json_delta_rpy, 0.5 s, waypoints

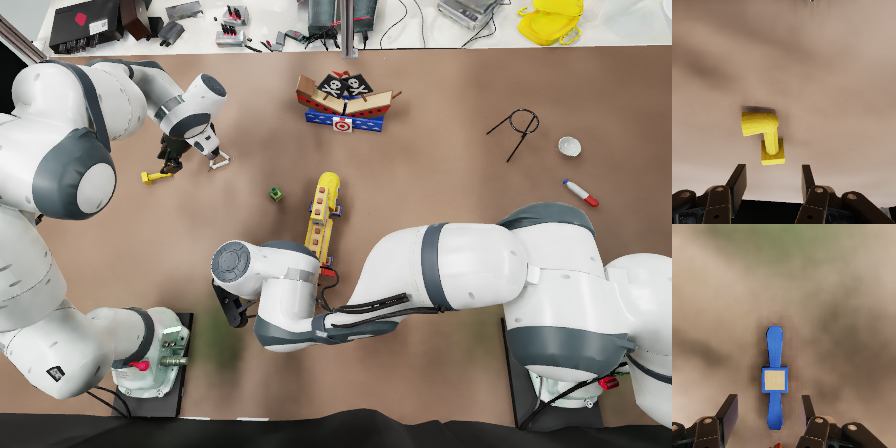R 105 190 85, -3 0 -100, 87 50 -3, 56. L 492 570 77, -23 69 -68, -95 -32 0, 50. Camera 10 0 946, 31 4 -95, 1 -100 -4

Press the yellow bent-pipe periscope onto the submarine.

{"right": {"position": {"x": -0.1, "y": 1.7, "z": 3.4}, "rotation": {"roll": -0.2, "pitch": -1.5, "yaw": 1.0}, "grip": 0.64}, "left": {"position": {"x": 7.4, "y": 1.1, "z": -4.0}, "rotation": {"roll": 0.8, "pitch": 0.1, "yaw": -0.1}}}
